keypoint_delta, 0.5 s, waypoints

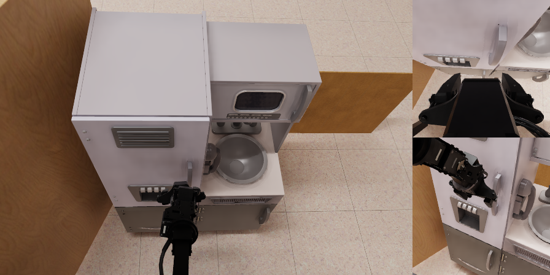R -5 725 276, -3 86 51, 100 -3 10, 56. Camera 813, 6 86 51, 100 -7 0

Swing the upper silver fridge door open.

R522488531500496507500498503
